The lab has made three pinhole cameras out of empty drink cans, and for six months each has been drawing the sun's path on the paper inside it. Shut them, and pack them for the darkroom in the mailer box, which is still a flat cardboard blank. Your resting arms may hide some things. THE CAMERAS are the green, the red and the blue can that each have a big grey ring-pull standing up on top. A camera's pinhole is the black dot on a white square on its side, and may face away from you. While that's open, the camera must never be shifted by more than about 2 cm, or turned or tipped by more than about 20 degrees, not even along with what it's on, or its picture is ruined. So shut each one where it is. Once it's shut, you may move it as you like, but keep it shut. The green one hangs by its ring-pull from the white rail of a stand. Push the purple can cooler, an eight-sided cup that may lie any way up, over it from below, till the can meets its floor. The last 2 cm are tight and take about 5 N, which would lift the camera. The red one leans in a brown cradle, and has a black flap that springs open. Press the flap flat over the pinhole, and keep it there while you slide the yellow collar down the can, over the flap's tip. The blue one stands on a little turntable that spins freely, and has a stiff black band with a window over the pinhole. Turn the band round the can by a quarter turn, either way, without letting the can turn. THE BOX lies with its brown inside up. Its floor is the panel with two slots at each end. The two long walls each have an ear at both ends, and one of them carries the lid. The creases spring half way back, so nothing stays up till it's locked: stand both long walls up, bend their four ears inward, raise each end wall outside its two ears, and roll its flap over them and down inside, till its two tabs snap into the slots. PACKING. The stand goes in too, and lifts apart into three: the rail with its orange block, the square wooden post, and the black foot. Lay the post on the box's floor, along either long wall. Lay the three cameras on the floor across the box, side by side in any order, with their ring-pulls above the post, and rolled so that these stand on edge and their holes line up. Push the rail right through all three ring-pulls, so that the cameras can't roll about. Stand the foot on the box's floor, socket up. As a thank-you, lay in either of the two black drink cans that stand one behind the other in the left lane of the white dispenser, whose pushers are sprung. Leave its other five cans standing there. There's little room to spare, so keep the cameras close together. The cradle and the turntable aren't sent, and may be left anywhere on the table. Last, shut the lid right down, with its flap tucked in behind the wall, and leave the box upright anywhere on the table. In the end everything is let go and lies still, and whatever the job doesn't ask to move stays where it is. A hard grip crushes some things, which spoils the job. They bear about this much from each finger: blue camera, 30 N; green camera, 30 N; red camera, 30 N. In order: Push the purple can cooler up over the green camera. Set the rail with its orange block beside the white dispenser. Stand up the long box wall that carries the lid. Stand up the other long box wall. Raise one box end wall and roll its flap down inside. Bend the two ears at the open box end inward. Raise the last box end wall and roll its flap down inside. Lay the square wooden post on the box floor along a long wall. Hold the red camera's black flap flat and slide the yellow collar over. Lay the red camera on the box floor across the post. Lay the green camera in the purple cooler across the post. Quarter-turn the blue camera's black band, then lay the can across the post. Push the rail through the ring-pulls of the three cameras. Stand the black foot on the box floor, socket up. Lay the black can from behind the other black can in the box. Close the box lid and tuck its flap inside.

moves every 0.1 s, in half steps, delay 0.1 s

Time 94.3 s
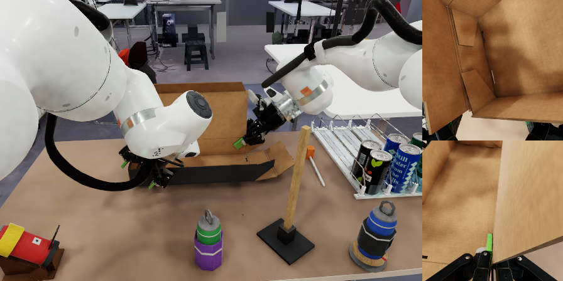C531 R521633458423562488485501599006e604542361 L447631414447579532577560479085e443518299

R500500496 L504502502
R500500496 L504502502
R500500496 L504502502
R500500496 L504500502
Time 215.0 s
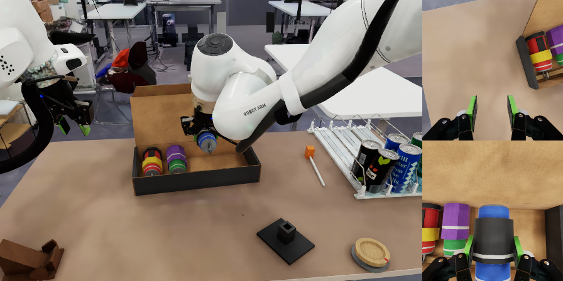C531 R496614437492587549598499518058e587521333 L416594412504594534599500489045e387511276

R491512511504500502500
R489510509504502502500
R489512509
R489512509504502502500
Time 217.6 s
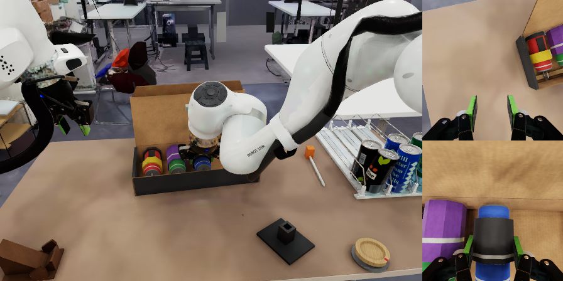C531 R493635440491584553598500518058e580529340 L416594412504594534599500489045e387511276

R500506500
R500506500
R500506500
R500506500
R500506500
R500504500
R500504500
R500504500
R500504500
R500504500
R500504500
R500504500
R500504500498500502522
R500504500498500502522
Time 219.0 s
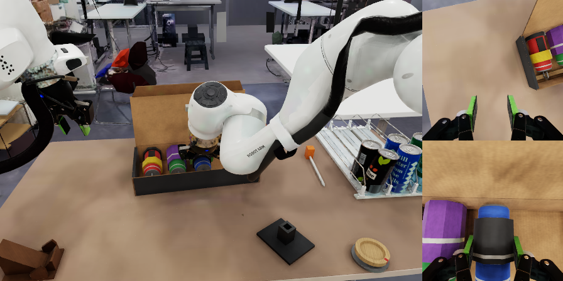C531 R493635440491584553598500517061e580529341 L416594412504594534599500489045e387511276

R500502500500500500519
R500494500500500500509
R500494498
hold
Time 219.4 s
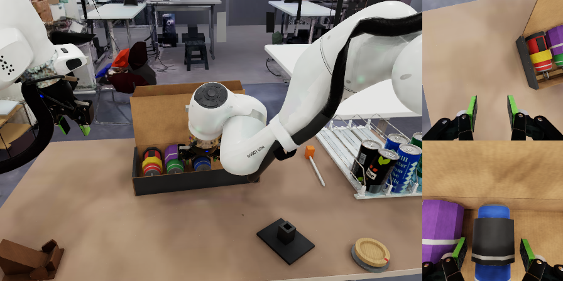C531 R493636440490584553599501517080e580530341 L416594412504594534599500489045e387511276

hold
hold
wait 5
R498498504489500511500
R497496506478498522500
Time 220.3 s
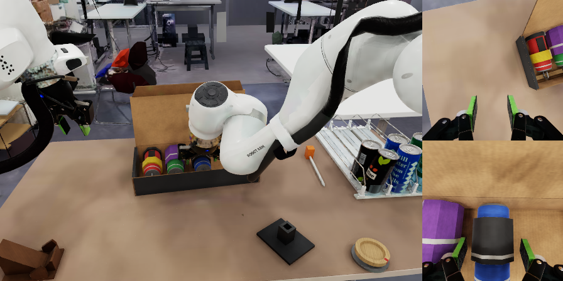C531 R493636439489586550599504516080e582530342 L416594412504594534599500489045e387511276

R501492512473496527500
R499496508473496527500
R492496499475494532500
R494494499480494534500
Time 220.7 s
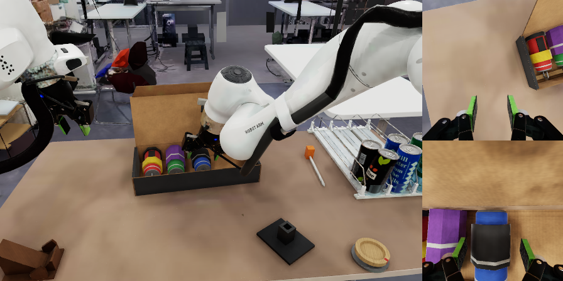C531 R493633441466589531594530516080e593531349 L416594412504594534599500489045e387511276

R500494502482494534500
R496494498482494534500
R488492497487494529500
R488496497492496521500
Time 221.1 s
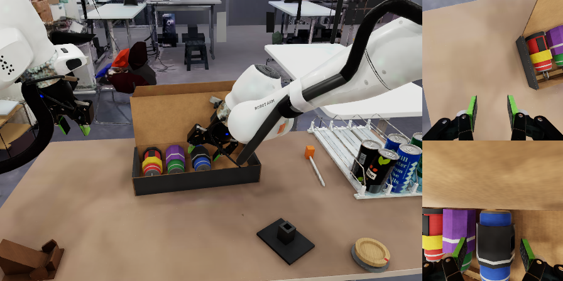C531 R492632441446582520584552514080e603535355 L416594412504594534599500489045e387511276

R477500494495498512500
R472498497
R472500499
R472504497
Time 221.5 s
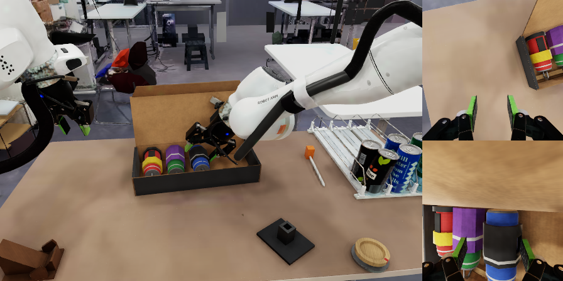C531 R487631439443580518582555515080e604537357 L416594412504594534599500489045e387511276

R476504500
R476504502
R474504501
R474504499
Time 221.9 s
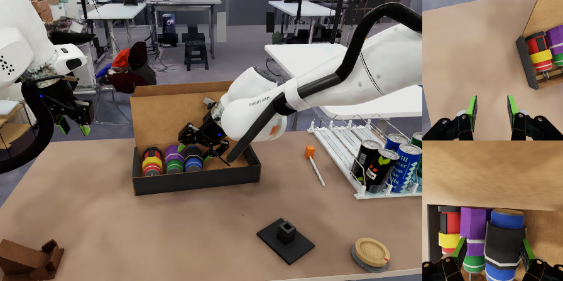C531 R482631439443580519582555514080e600538357 L416594412504594534599500489045e387511276

R474504499
R474504499
R496486504
R517466506
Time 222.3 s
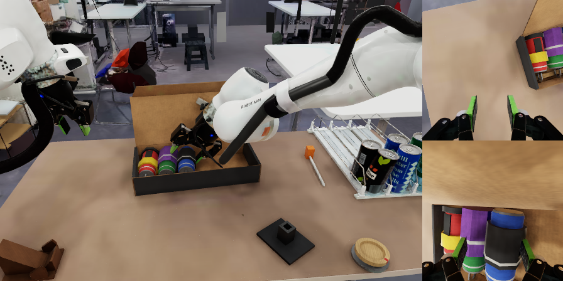C531 R478631438443580519582555515080e597537356 L416594412504594534599500489045e387511276

R521454494506502484500
R503460474509502469500
R479462466512504461500
R481464472514504461500
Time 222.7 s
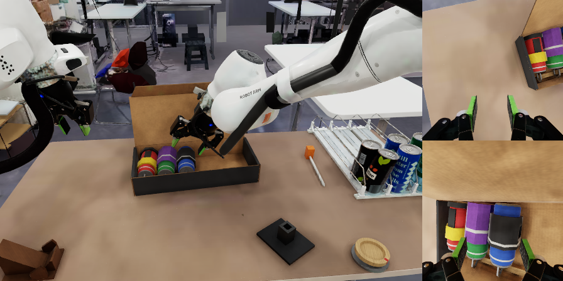C531 R479621433458588523591538517080e593530348 L416594412504594534599500489045e387511276

R495468485514504461500
R492466481514504463500
R485462474514504463500
R486462476514504463500
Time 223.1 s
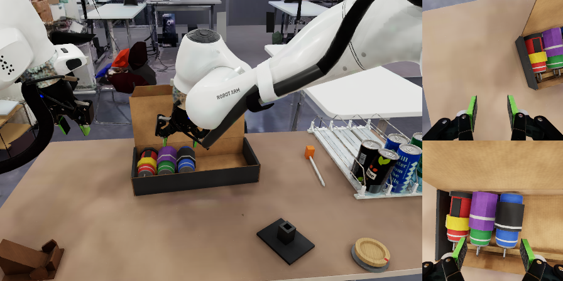C531 R477613427484593533598510519080e583527340 L416594412504594534599500489045e387511276

R493480491508504479500
R497496506503504494500
R507508515
R499504506
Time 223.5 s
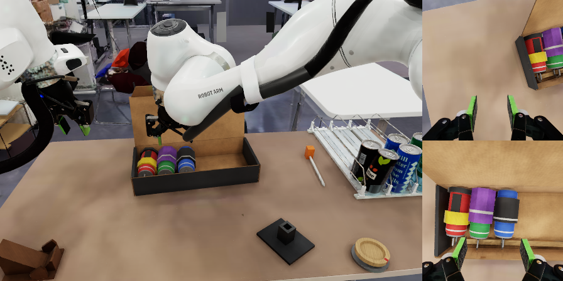C531 R477610426494593536599500517080e578528337 L416594412504594534599500489045e387511276

R494498497
hold
R502500504
hold
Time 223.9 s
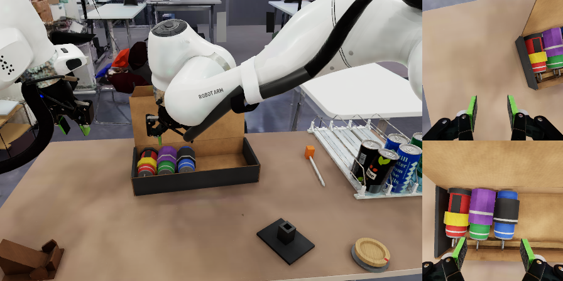C531 R476610426494593536599500517080e579528337 L416594412504594534599500489045e387511276

hold
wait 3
R527498509498488498475
R557494516496478496475
R575490518494476497479
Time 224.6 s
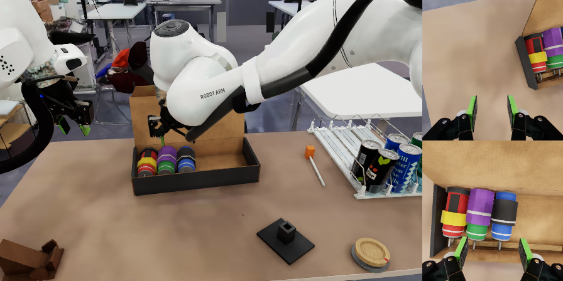C531 R482610428493593535597498524066e581526337 L416594412504594534599500489045e387511276

R569488511494474495489
R561492508492474495500
R563492512492476495500
R567490515494474495500
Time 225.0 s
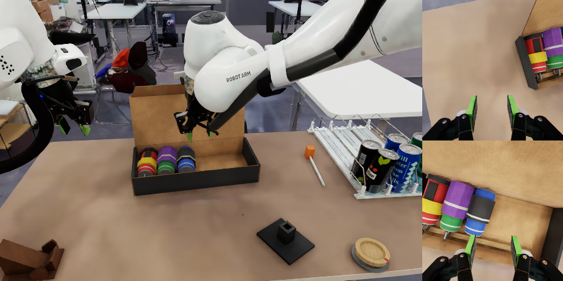C531 R496608432491595529591495542055e589521335 L416594412504594534599500489045e387511276

R565492511494474495500
R561492508494476495500
R565492513494476495500
R565492511494474495500
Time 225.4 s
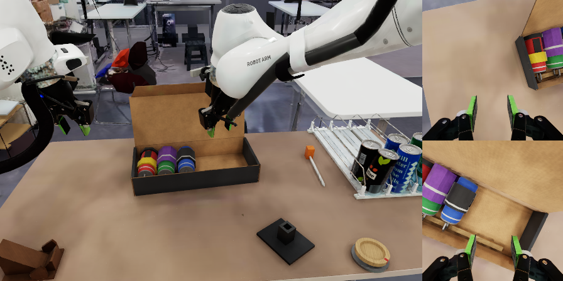C531 R510607436490596525581493558055e595518333 L416594412504594534599500489045e387511276

R565490511492474495500
R565492511492476495500
R563496510492476495500
R563498510494476495500
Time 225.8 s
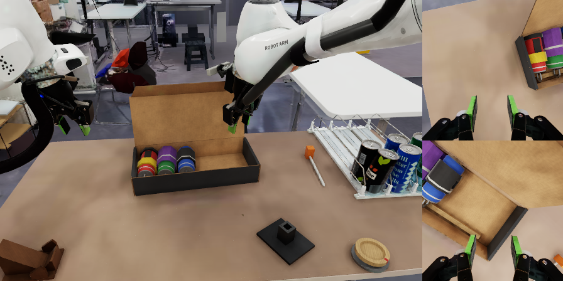C531 R526605440490598518567493574055e600517332 L416594412504594534599500489045e387511276

R563500510494474495500
R563502510494474495500
R563504512494476495500
R563508512494476495500
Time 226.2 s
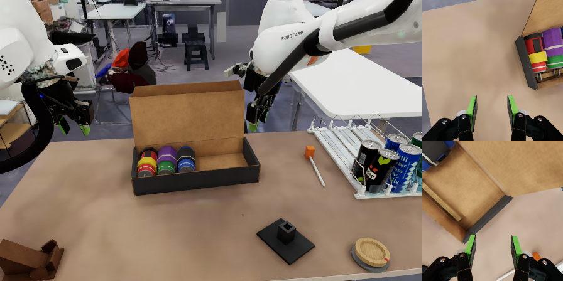C531 R540606443491599513551493585055e604516332 L416594412504594534599500489045e387511276

R563512512494476495500
R565514513494476495500
R563516514494474495500
R561518514492474495500
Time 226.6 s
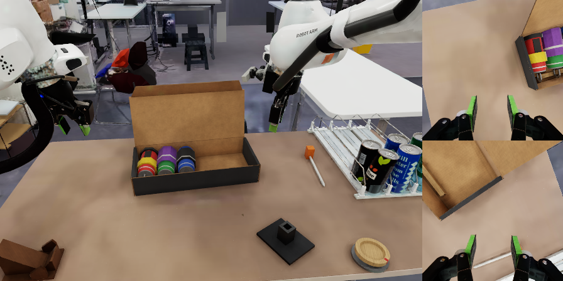C531 R553609446493599509536494593055e607517334 L416594412504594534599500489045e387511276

R563518514492476495500
R537510510496486498500
R535510510498486496500
R545514511496478496500
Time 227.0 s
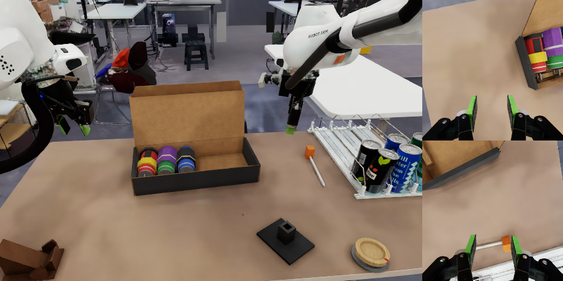C531 R562612448495600506523495597055e609518337 L416594412504594534599500489045e387511276

R563520514494478495500
R543512512496486498500
R526506505496488498500
R524504502496486496500
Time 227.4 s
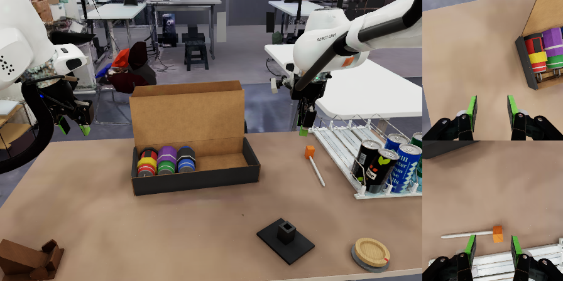C531 R573616451498600502509498600055e612520339 L416594412504594534599500489045e387511276

R533508509496488498500
R525508509498490500500
R516504504498492500500
R514502501498494498500
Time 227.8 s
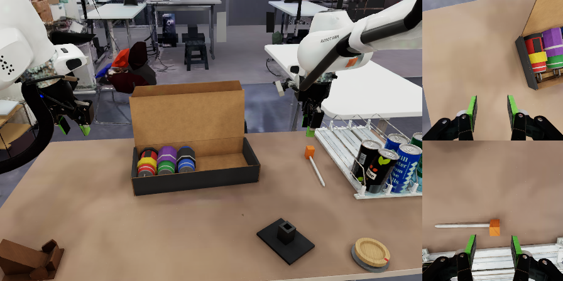C531 R578617452499600501503499600055e613521340 L416594412504594534599500489045e387511276

R514502501498494498500
R514504503
R514502503498494500500
R512504503498494500500
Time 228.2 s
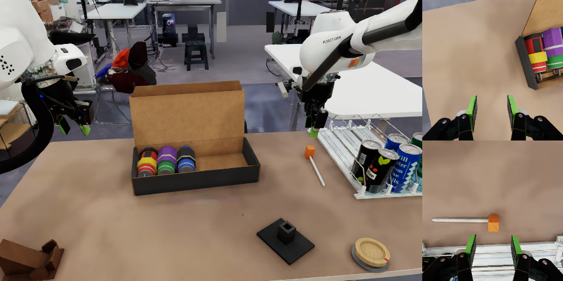C531 R581618453500600500499500600055e613521341 L416594412504594534599500489045e387511276

R506502501
hold
hold
hold
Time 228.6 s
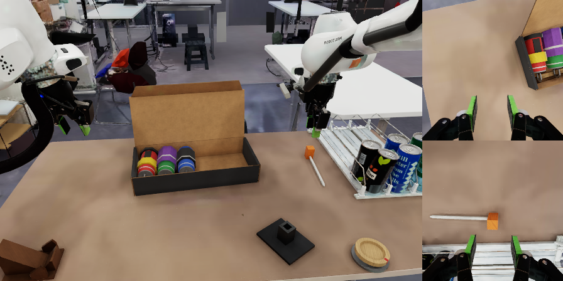C531 R582618453500600500499500600055e613521341 L416594412504594534599500489045e387511276

hold
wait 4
R502526498
R504548496500502500500
R506558499
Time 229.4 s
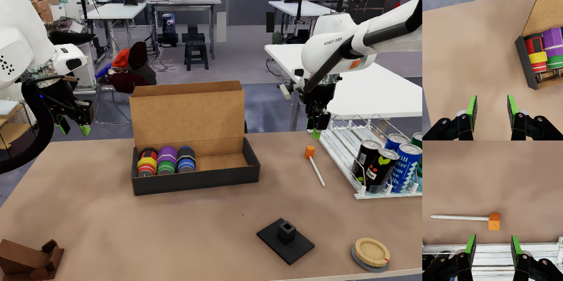C531 R582623452500600499499501600055e614522342 L416594412504594534599500489045e387511276

R504534502
R500520502
R500520502
R500528502
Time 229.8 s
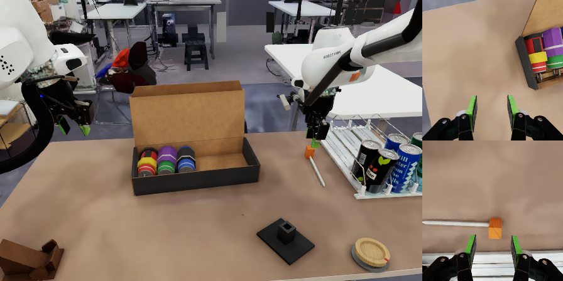C531 R582629452500600499499501600055e614523344 L416594412504594534599500489045e387511276

R502520504
R500514504
R500514504
R500518504
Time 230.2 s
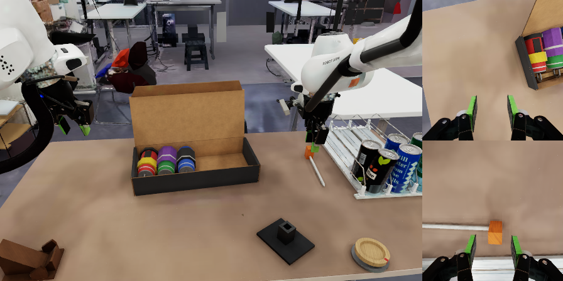C531 R583632452500600499499501600055e614524345 L416594412504594534599500489045e387511276

R500518504
R500516502
R500512502
R500508502
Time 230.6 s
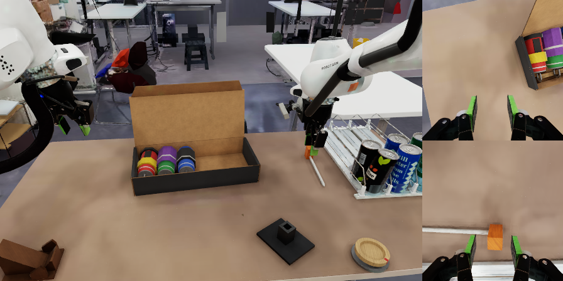C531 R583635452500600499499501600055e614524345 L416594412504594534599500489045e387511276

R500502504
hold
hold
hold
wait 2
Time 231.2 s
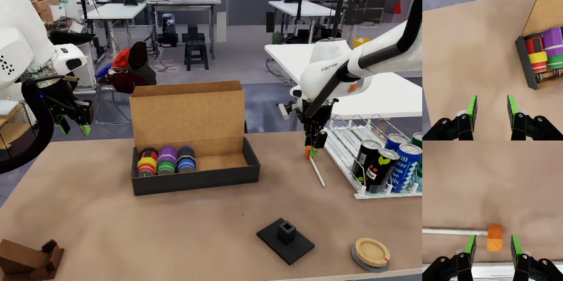C531 R582635452500600500499500600055e614525346 L416594412504594534599500489045e387511276

hold
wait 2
R500500500500502500460
R500500500500502500460
R500500500500500500460
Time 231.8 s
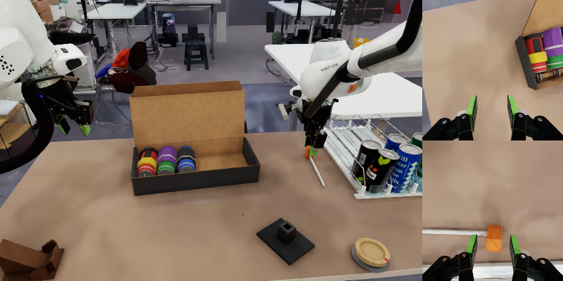C531 R583635453500600500500500600036e614525346 L416594412504594534599500489045e387511276

R500500500500500500460
R500500500500500500469
R500500500500500500478
R500500500500500500478
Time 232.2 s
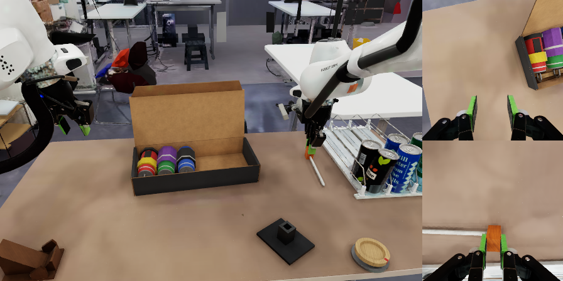C531 R583634453500600500500500600022e614523344 L416594412504594534599500489045e387511276

R500500500500500500478
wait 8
R500454500
R500410498
R485398488498506500490
R472424481498512500490
R462466480498524500490
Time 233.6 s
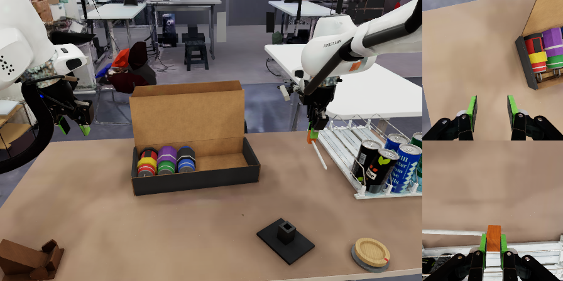C531 R580618452501600500504500600022e612520340 L416594412504594534599500489045e387511276

R460476478498534500490
R452482475500536500490
R447486472500536500490
R447488470500536500490
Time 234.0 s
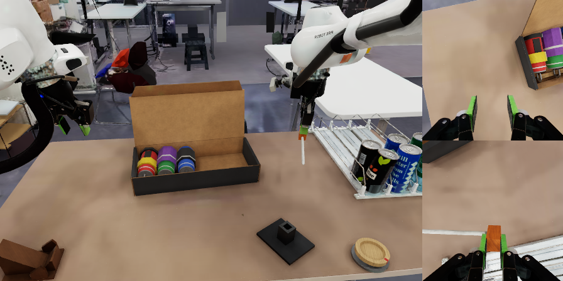C531 R568613446500600500534500594022e608519337 L416594412504594534599500489045e387511276

R449486473500536500490
R449486473500536500490
R449488471498536500490
R449488471498536500490
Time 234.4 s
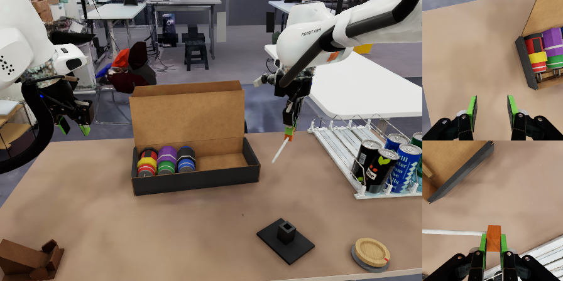C531 R556611441500600500558500581022e605518335 L416594412504594534599500489045e387511276

R449488473500536500490
R447488472500536500490
R447488472498536500490
R449492473498536500490
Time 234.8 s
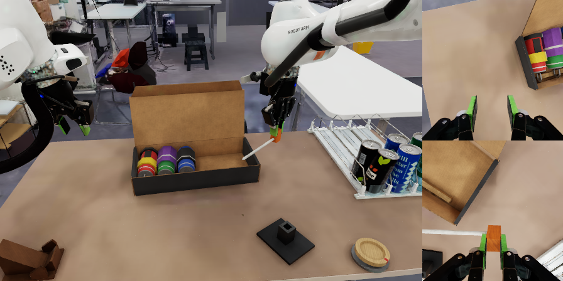C531 R546609436500600500576500565022e602517334 L416594412504594534599500489045e387511276

R448494475500536500490
R446502474500536500490
R446504474500536500490
R448508477500536500490
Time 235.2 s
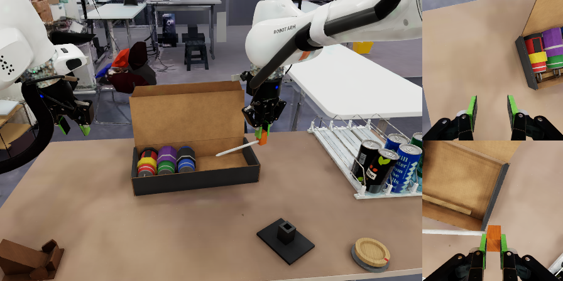C531 R534608431500600499591500542022e599517333 L416594412504594534599500489045e387511276

R450510479500536500490
R460522482500530500490
R469530487500524500490
R484546494500514500490
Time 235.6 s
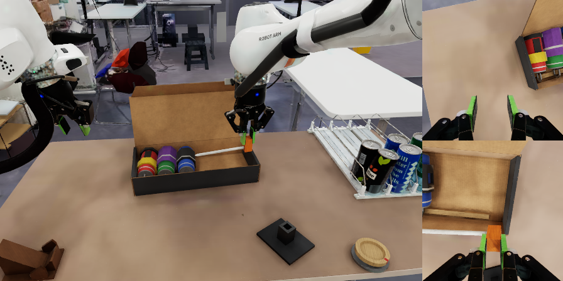C531 R525614426500600499598500519022e596519334 L416594412504594534599500489045e387511276

R492550497
R498536500
R498526500
R498522498
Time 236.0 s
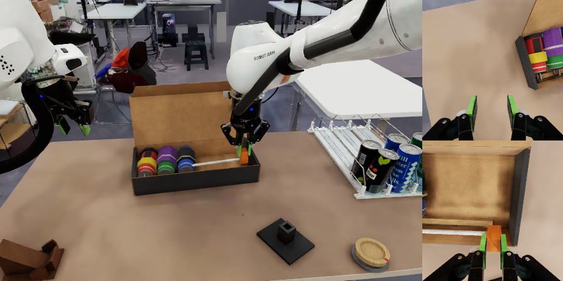C531 R524621426500600499598501518022e595520336 L416594412504594534599500489045e387511276

R500528498
R500524500
R500514500
R500508500
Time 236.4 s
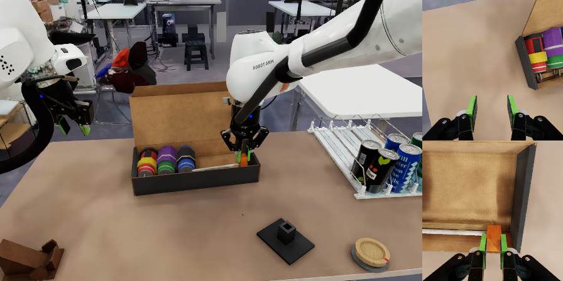C531 R524625426500600499598501518022e594521337 L416594412504594534599500489045e387511276

R498510500
R496512500
R494516499
R496514500
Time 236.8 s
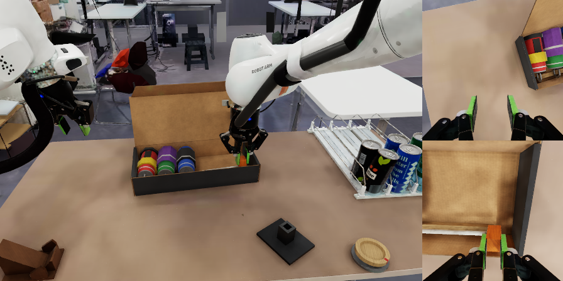C531 R523628426500600499598501518022e594522338 L416594412504594534599500489045e387511276

R500506500
hold
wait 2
R494498497
R486498497
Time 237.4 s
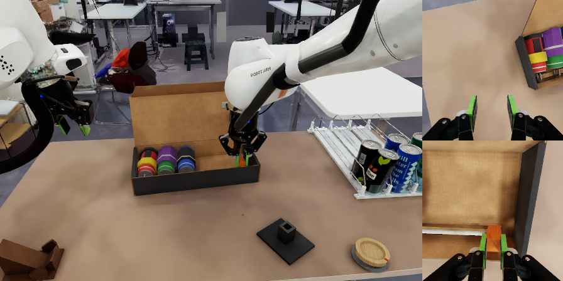C531 R522629426500600499598501518022e593522339 L416594412504594534599500489045e387511276

R482498496
R484500496
R486500497
R484500496
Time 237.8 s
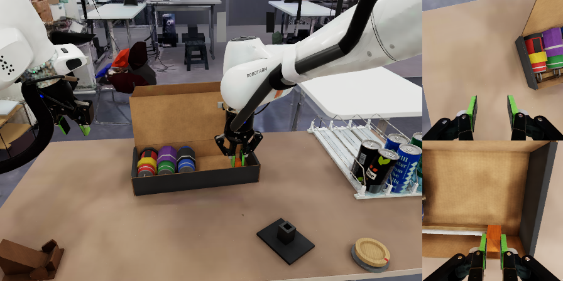C531 R519628425499600500598501518022e592523339 L416594412504594534599500489045e387511276

R476500496
R471500493
R469500493
R469500493
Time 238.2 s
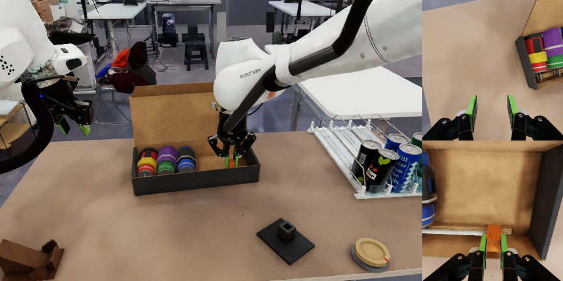C531 R513628423499600500598501518022e590524340 L416594412504594534599500489045e387511276

R471500493500502498490
R469500493
R469500493498502500490
R471500493
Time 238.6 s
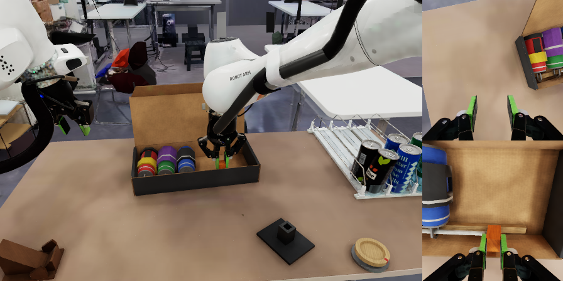C531 R507628422500600500599500517022e587526341 L416594412504594534599500489045e387511276

R470502495498502500490
R469500491
R471500493
R476500498
